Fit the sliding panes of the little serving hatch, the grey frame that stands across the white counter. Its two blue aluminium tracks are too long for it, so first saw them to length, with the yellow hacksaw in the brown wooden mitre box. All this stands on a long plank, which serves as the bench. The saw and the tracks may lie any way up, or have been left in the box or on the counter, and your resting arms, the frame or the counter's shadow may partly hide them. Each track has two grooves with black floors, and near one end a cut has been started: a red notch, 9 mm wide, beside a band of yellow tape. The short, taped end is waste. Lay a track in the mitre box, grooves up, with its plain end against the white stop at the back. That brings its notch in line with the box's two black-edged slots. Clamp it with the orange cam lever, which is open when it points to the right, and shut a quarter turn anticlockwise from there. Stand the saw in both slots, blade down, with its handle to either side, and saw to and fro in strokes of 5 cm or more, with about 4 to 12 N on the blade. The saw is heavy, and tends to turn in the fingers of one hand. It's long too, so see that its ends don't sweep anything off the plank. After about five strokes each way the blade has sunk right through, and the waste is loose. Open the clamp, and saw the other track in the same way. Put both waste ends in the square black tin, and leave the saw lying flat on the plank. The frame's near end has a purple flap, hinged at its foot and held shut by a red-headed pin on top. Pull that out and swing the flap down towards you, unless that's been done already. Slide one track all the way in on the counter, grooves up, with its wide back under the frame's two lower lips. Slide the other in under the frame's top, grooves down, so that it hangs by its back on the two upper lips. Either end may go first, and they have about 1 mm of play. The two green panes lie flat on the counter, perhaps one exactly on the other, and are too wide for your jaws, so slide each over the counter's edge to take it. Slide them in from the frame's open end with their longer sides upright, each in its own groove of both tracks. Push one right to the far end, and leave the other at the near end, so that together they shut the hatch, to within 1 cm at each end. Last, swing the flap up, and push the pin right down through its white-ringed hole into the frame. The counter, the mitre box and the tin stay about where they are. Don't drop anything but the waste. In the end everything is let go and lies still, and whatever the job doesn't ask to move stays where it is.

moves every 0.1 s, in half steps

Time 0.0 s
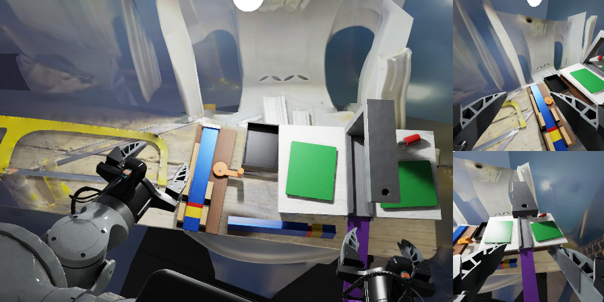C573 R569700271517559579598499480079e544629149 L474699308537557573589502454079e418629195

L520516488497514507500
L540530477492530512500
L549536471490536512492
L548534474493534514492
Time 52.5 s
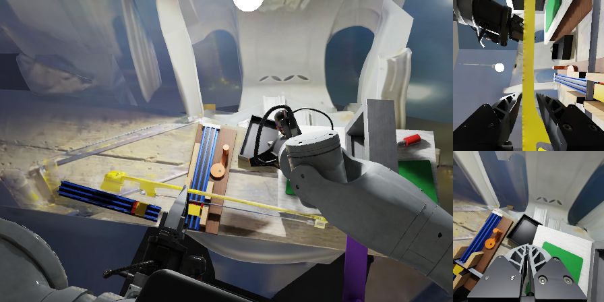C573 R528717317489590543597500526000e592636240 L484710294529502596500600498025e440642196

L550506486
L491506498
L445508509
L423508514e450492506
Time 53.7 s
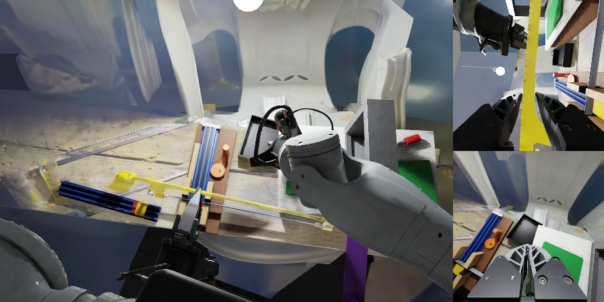C573 R528717317489590543597500526000e592636240 L489709293530501596502600498024e441643197

L462512502
L452512504
L466512503
L470512502
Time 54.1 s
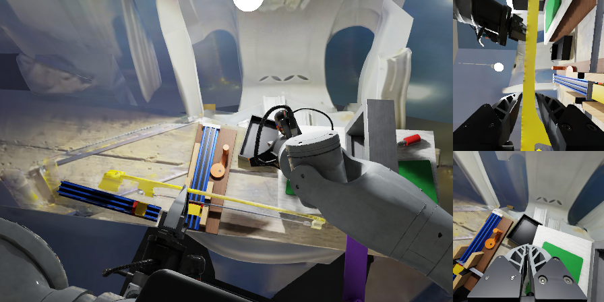C573 R528717317489590543597500526000e592636240 L482710295530503595501600497024e438642197

L476508501
L474506501
L480504500
L484504501
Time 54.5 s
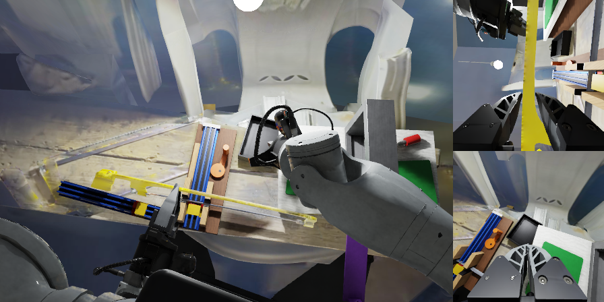C573 R528717317489590543597500526000e592636240 L478711295530503595501600496024e436642197

L486504501
L486504501
L486504501
L486504501
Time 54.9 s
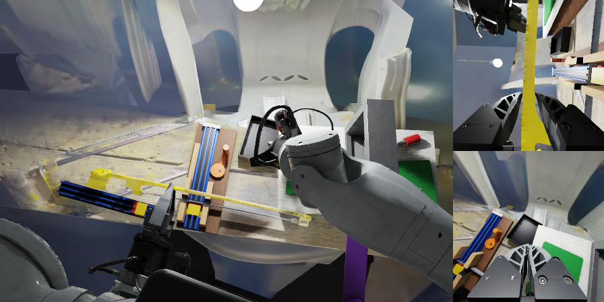C573 R528717317489590543597500526000e592636240 L475711296530504595501600496024e435642198

L492502500
hold
hold
hold
L498470498502502500490
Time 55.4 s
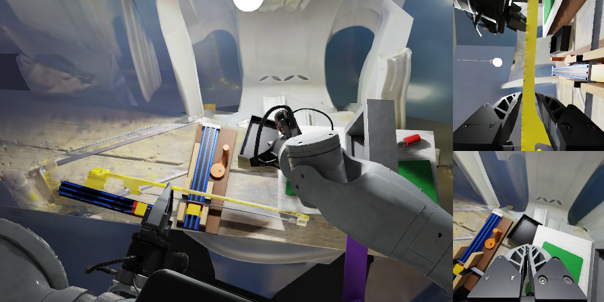C573 R528717317489590543597500526000e592636240 L475710296530504595501600496024e434641197

L497440496504504499490
L497440496504506499490
L478454511496508499490
L458462525487508499490
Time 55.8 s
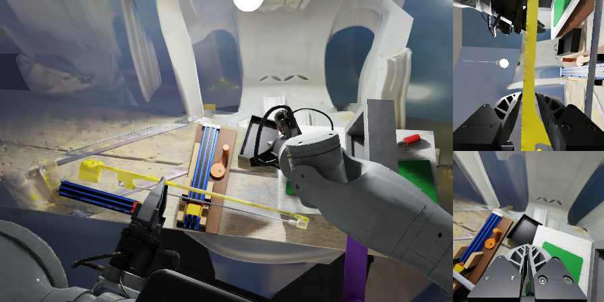C573 R528717317489590543597500526000e592636240 L472701297534505594502600494024e428634194

L451460529487506499490
L449472531485508497490
L445484538482510500490
L439486543480510502490
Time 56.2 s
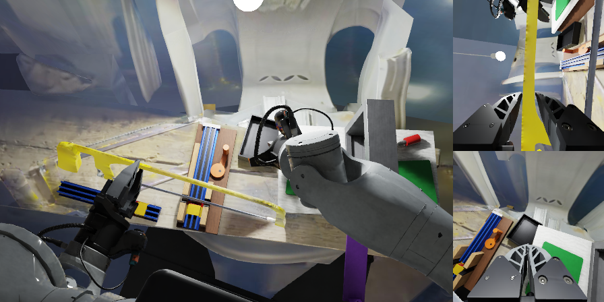C573 R528717317489590543597500526000e592636240 L461697304540517590503598480024e417627194

L463488528488506500490
L465494530488506502490
L457504538480506502490
L441498551480508504490e445482540
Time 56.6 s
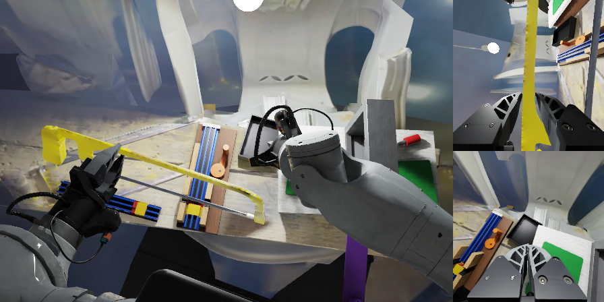C573 R528717317489590543597500526000e592636240 L452697311544529585502594467024e409624199

L447504550478508504490e444484546
L449510551477508507490
L453510549478508504490
L452512553479506506490
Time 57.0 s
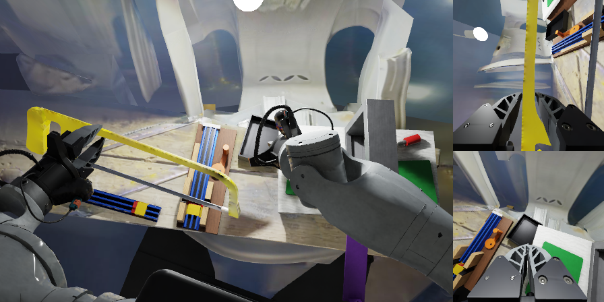C573 R528717317489590543597500526000e592636240 L442700320547545576497587450024e399622209

L450520553477506509490
L457516550481506508490
L457520550480504510490
L455526550476504511490
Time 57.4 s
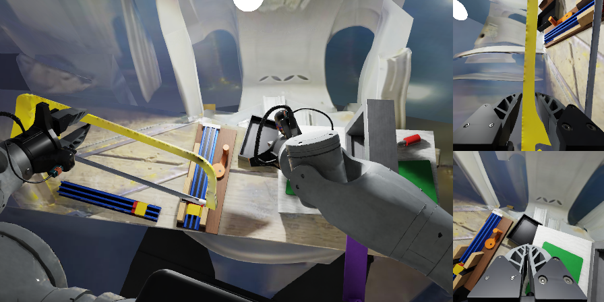C573 R528717317489590543597500526000e591636241 L433705329547561565490576436024e393622220

L462520545480502510490
R473510506 L467518539484500510490
R445520509 L468524535481502508490
R424526508 L466528535480502510490
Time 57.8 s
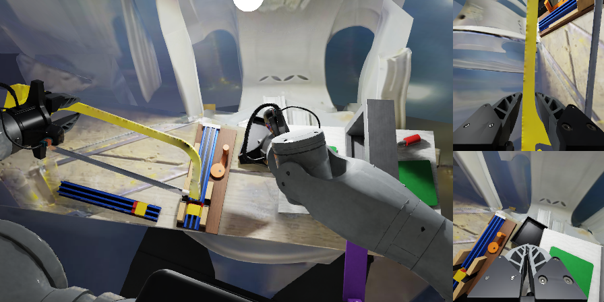C573 R522719319489590543597500525000e587638243 L427710336543572554484565426024e389622233

R448520505 L477518525487500507490
R450520504 L480518522487500507490
R440524508 L475528519480500510490
R426528507 L469526529480498512490
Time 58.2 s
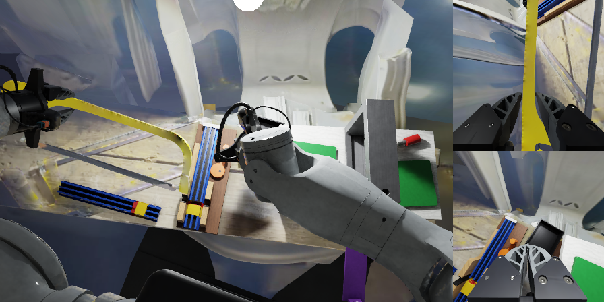C573 R510723321489590543597500525000e577642247 L422715341538581544481554418024e388622243

R450520504 L480516522487498507490
R452522504e450520506 L479520519485498507490
R442530508e436522507 L473530518480498510490
R429532504 L468528523478498513490
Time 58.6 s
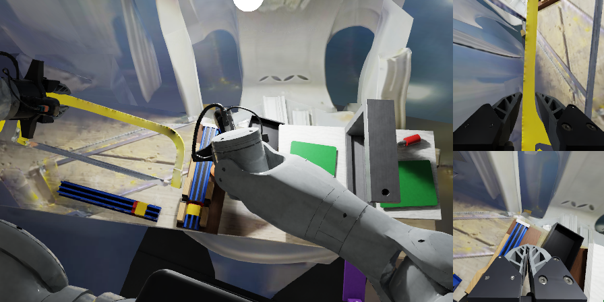C573 R500728323489590543597500526000e567645250 L417720344532589533478541412024e390624253

R458544505 L466532523474496513490
R485558499 L462538522471494516490
R522544498 L461538518469492519490
R541520500 L464538512469490517490
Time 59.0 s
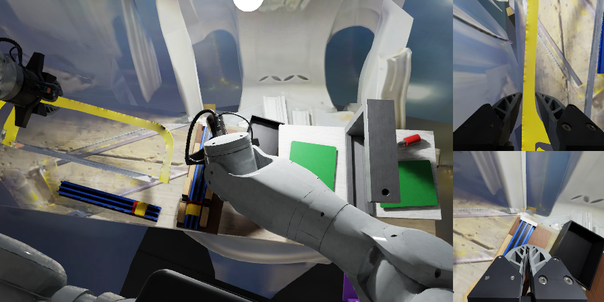C573 R498737323488590542597501526000e562646250 L409729346520597514478518404024e397629266

R552506495 L465540507471490516490
R553502489 L468540503473490516490
R539500492 L482524502484492510490
R527500484e522506477 L495522503494496501490
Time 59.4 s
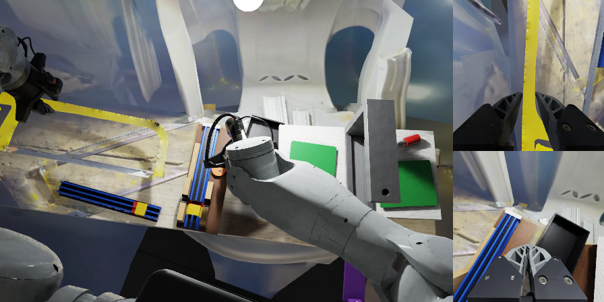C573 R507737321489590543597500526000e569646248 L404736347511599500483502401024e406634276

R518500476e521508473 L494528499
R517504472 L497530495
R514504479 L497520496
R509502482 L497514496
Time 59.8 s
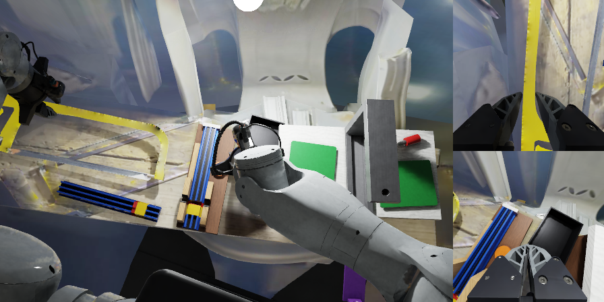C573 R510737318489590543597500526000e572647244 L404740347511599500483502401024e410636279

R505502483 L497510496
R502502481 L497508496
R500504482 L499508496
R500504482 L499508496
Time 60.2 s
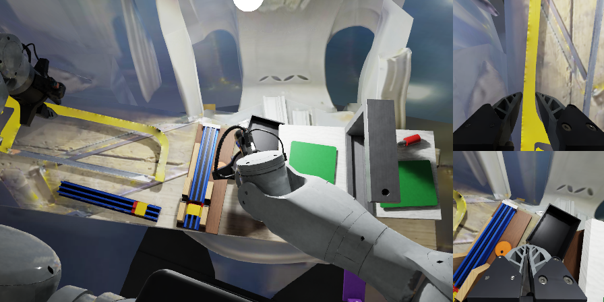C573 R511737316489589543597500525000e574647242 L404742347511599500483502401024e411636280

R500504482 L499508496
R499504484 L497506496
R498504488 L497504496
R498504490
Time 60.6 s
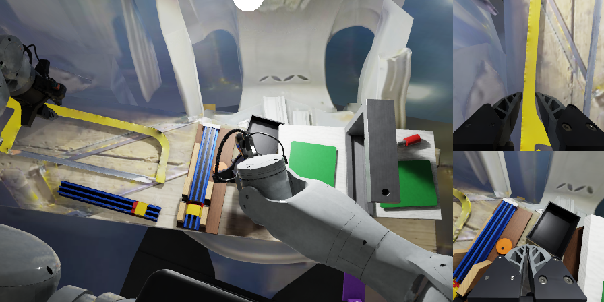C573 R511737314489589543597500525000e575647242 L404743347511599500483502401024e412636281

R498504492
R498504492
R496504493
R496504493
R498504492
R496504493
R496504493
R498504492
R496504493
R496504493
R496504493
R484476493498506500514
R472450493500512500509
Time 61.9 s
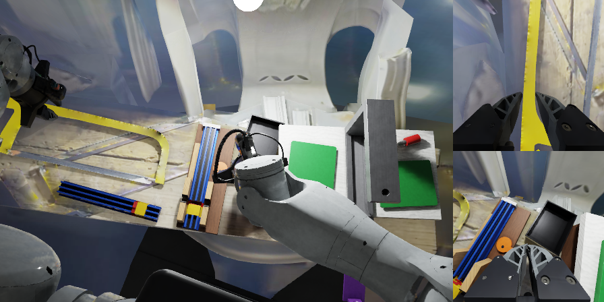C573 R511734313492590543598498522006e574648241 L404743346511599499483501401024e412636281

R467454499501508504505
R453482491503518504517
R443500481504532501518
R442504475501520506510
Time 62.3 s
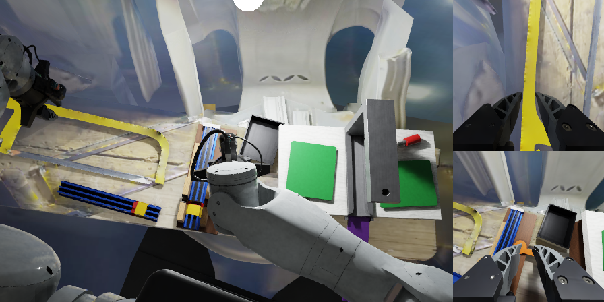C573 R502730311497589546600499507025e566652239 L404743346511599499483501401024e412636281

R446506476503522504516
R447504480506534501515e421528473
R444504477501520504509
R459520488499516504500
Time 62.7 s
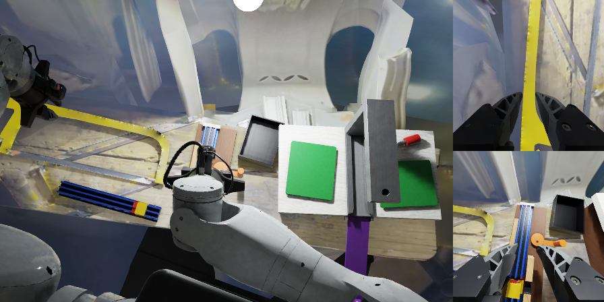C573 R493732307504587548600500490040e554656235 L404743346511599499483501401024e412636281

R468532503502522502500
R473542510502514500500
R492548522
R506534519
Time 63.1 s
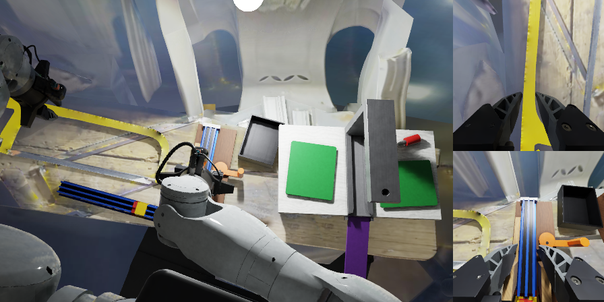C573 R489740310508587549598501482040e545656237 L404743346511599499483501401024e412636281

R505516513
R499504506500500500460 L500500500498500502528
R500500502500500500460 L500500500498500502528
R500500502500500500474 L502500502500500500522
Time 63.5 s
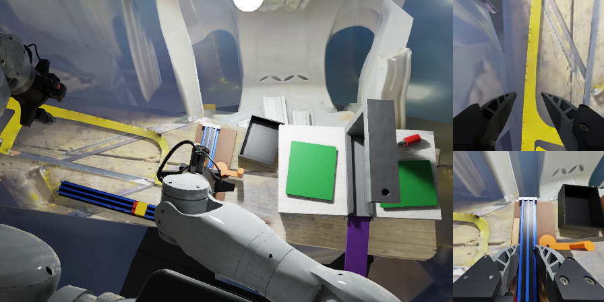C573 R490741311508587549598500482026e544655237 L403743346510599499483500401047e412636281

R500500502500500500475 L502502500500500500505
R500500502500500500475
R500500502500500500475
hold
R500462502 L511466496502504502500
R501424504 L519430492505508503500
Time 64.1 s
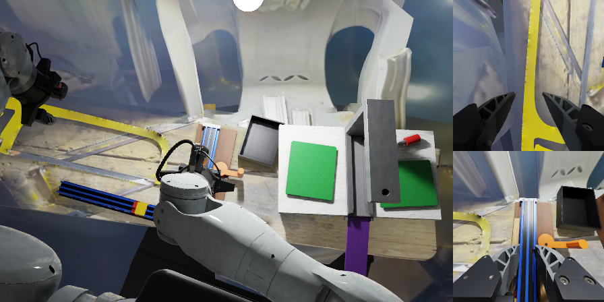C573 R490737310509587548598500482026e546656237 L405738346509600499482501402050e409636278

R520430498503498504490 L538454488507518505500
R540456488503496504490e555512462 L561498479507522507500
R554472477500496502490e558512453 L574520473507522507500
R552480465499496504490 L571514469507522507507
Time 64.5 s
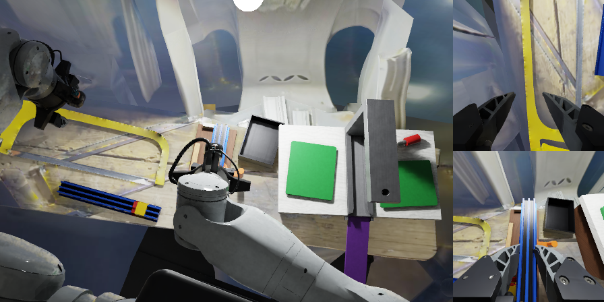C573 R498728307506587549599501486026e557657231 L416736343504600504469506405051e403635270

R557484460501496504490 L568508465506520507507
R561488457501496504490 L568506464506518507500
R536492474 L544504477505512503500
R533490473500496502490 L543502473502510502500
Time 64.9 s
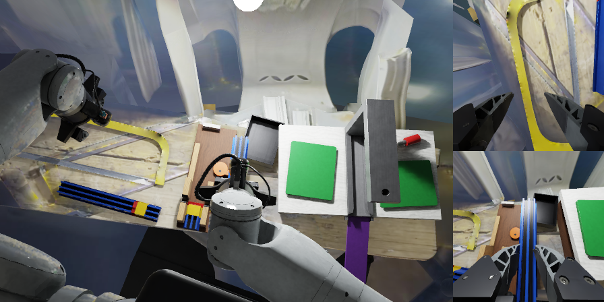C573 R507726300503587549599503489026e569656223 L427737337500600508459508409056e402636266

R539484459503494504490e547492450 L548496466505510505500
R553486448500494502490e557486437 L564496456505512505500
R532492465 L543500469500508502500
R530488467 L541496469500506500507
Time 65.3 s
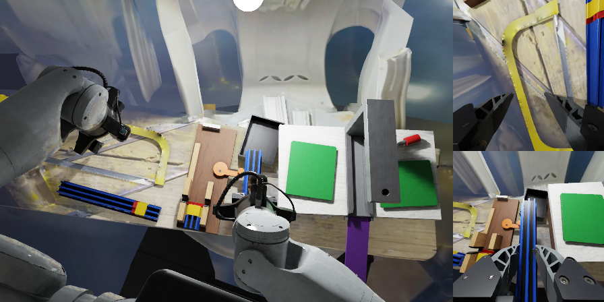C573 R515724292500587549600504492026e578654215 L437736331498599511453509412058e401636263

R536484456502496502490 L545490462503504504507
R546486444 L559490451503506504500
R527490462 L540496465e497498496
R524492460500496502490 L538494466e498498498
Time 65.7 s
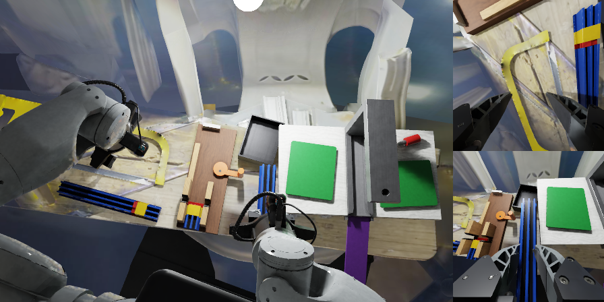C573 R522722283499587550600505494026e586649207 L445734324496599513451509413063e401637261

R533488452 L543488459
R547490439500496498490 L557486448500502500500
R525492462 L535494464
R529494463e523474465 L535494464498498500507
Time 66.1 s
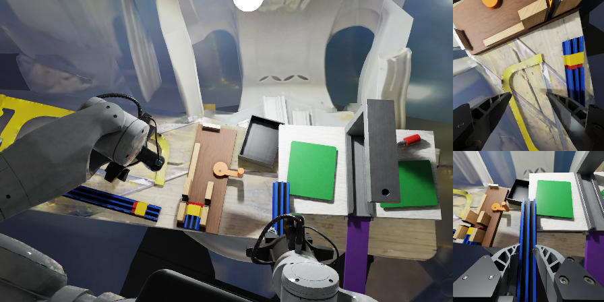C573 R529721274498587550600505497026e594642201 L453732317495599513451509413064e401638260

R540492457e532462455 L542490457498494500507
R554496446500500498490 L558488445497496496500
R532496469 L534492465
R536500474 L535494462496496499500
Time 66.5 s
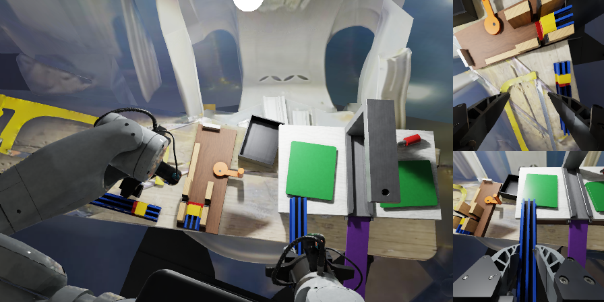C573 R538721266498587550600504497026e600635194 L461730308495599512455508411069e403640258

R549502470502498500490 L542492455496490499500
R568506462 L556490446495488497500
R539502473 L534494466498494498500
R541504481499500496490 L536498466495492497500e511508504
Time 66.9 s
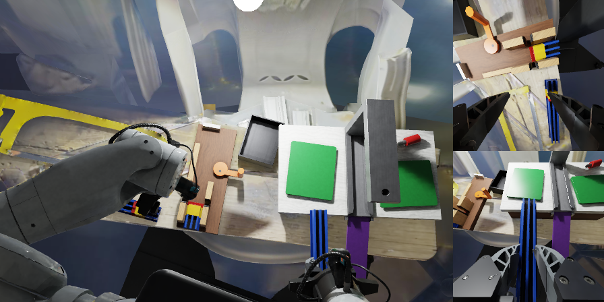C573 R548722261499587550600503497026e605626190 L469729300495599509461506408069e407644257

R552506483 L542498457493484497500e518514500
R566510482499502496490 L553498448493486495500
R549506488 L536498466497492495500
R538506494 L527502474495492497500
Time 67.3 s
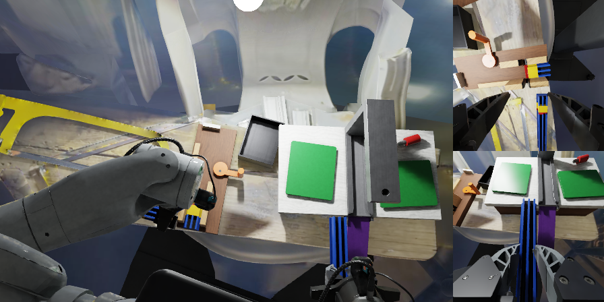C573 R558724258500587549600502497026e609619189 L477729292496600505470503405069e410647256

R536506497502502498490 L525504474495488497500
R538506498 L525504474495490497500
R528504498 L518504480496492499500
R524502499 L515504483498494498500
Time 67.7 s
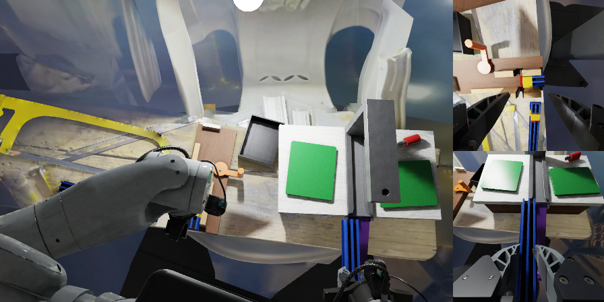C573 R564725257501587550600501496026e610616188 L482730288498600502477501403069e413649254

R520502500 L512502487498496498500e512512479
R515502501 L510502488498496498500e512512479
R515500501 L510502490498494498500
R513500501 L505502493
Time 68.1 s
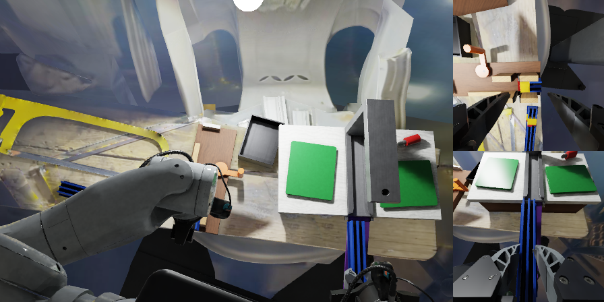C573 R567726256501587549600501496026e610615188 L484730286499600501480500402069e415651251

R515500503e498498492 L507502493498496498500
R513500503 L508502490
R508500498 L505502493e510508482
Le509506482
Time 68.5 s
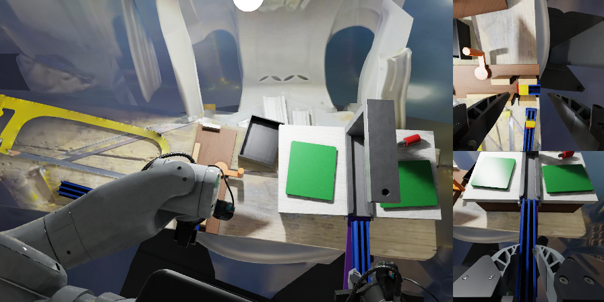C573 R568726256502587549600501496026e610614187 L485730285499600500481500402069e416652250

R502498502
R501498504
R501496504
R501496504
R501496504
R501498504
R501498504
R499496504
R499496504
R499496504
R499496504
R499496504
hold
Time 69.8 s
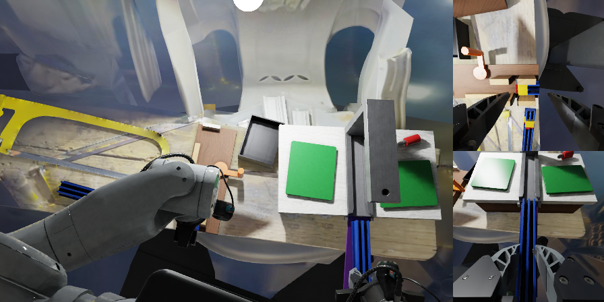C573 R569726256502587550600501496026e610614187 L485730285499600500481499402069e417652249

hold
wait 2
L497520495
L494540489498500500500
L493546487
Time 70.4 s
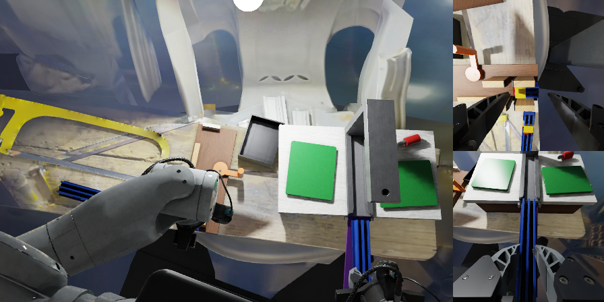C573 R569726256502587550600500496026e610614187 L484735284499600499481499402069e418653246

L497542495
L500530498e518510476
L500518498e516508476
L500508498498498498460
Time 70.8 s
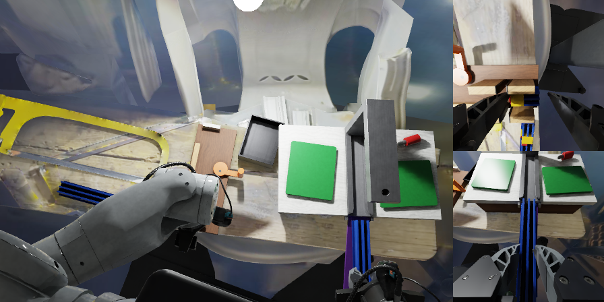C573 R569726256502587550600500496026e610614187 L484741283499600498481498402063e421654243

L498502500500498500460
L500500500500500500460
L500500500500500500460
L500500500500500500460
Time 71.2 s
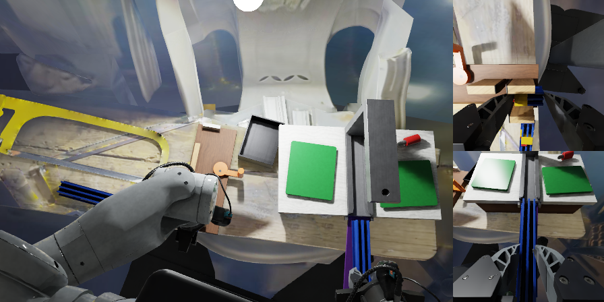C573 R569726256502587550600500496026e610614187 L484741283499600498482498402051e421654243

L500500500500500500460
R503498504498500498490 L503470504
R504496507 L504440507502500498490
R503494514498500500490 L508426517
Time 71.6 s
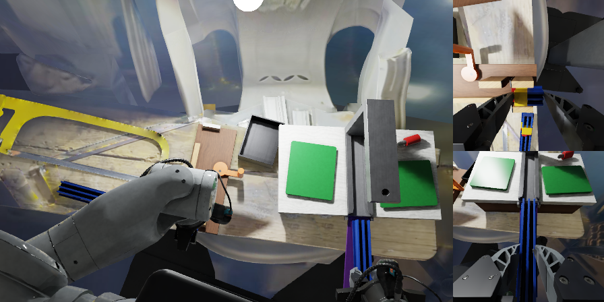C573 R569726257502588548600499496026e610614187 L484733283500600498482498402051e419653244

R500496510 L504454511
R499498515 L516478536502502491490
R499500515 L523484554499502486490
R500500518 L526480576501500485490
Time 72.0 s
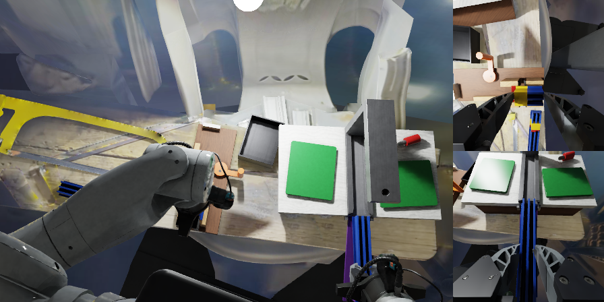C573 R569725259502588548600500496026e610615188 L488728291507600497480499402051e419653248

R500500512 L517488552502500491490
R500500508 L520492549502500491490
R499502506 L532494555500502488490
R499502506 L533492573501502487490
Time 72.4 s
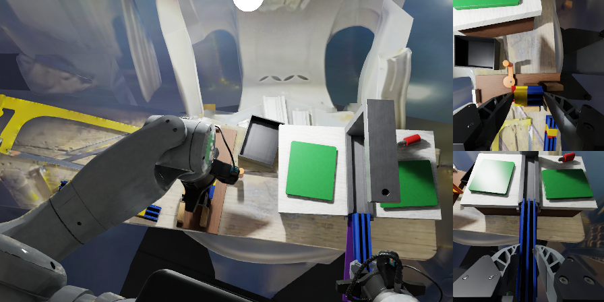C573 R569725260502588548600500496026e610615188 L493726301514599497479500402051e423655253

R501502506 L520494549501500494490e505494546
R501502504 L526498546501500496490e509492551
R499504506 L535506552501506494490
R499506506 L547506560500504492490
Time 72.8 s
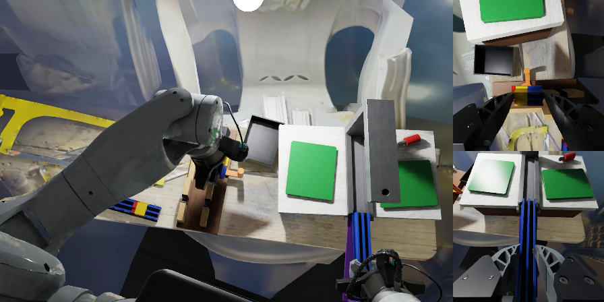C573 R569726261502588548600500496026e610616188 L499727311519598497477501403051e427654262

R501504504 L528502539
R501502504 L535506532500502498490e523494544
R501502504 L550516535500506500490e540492555
R499504506 L554516542502506502490
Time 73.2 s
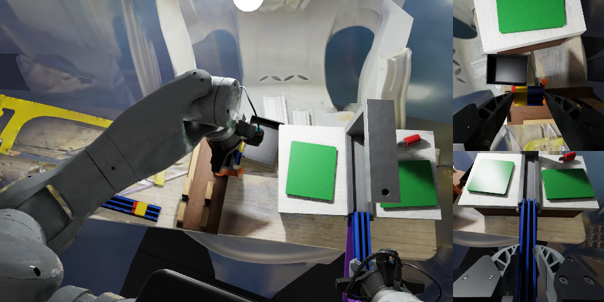C573 R569726261502588548600500496026e610616188 L508729319520598496475501403051e434654270

R499504504 L540510526
R501502506 L532510518500502502490
R502500508 L532512516501504504490
R500500508 L535508511e531490530
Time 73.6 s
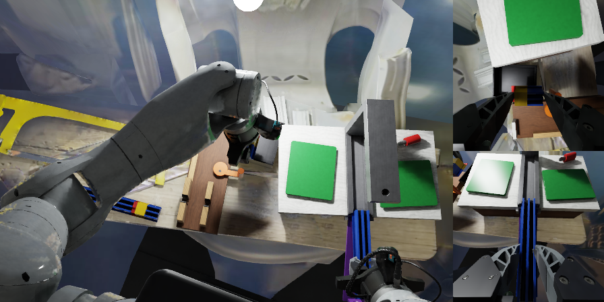C573 R569726262502588548600500496026e610617189 L515731322519598495473501404051e443654275

R500500508 L527508511500502502490e522488528
R499500506 L518508510
R501500506 L518504507500502502490
R501500506 L515502505
